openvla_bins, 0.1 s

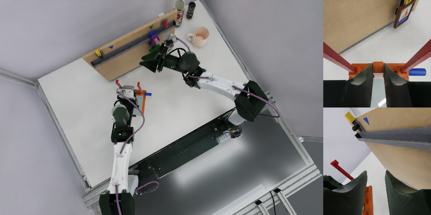R -79 -209 716, -95 -30 -10, 17 -77 61, 30. L -141 -82 798, 10 -90 43, 99 11 -1, 16. Camera 958, 1 -12 -99

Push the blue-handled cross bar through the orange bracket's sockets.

128 128 129 128 128 128 89 126 121 129 127 126 115 0
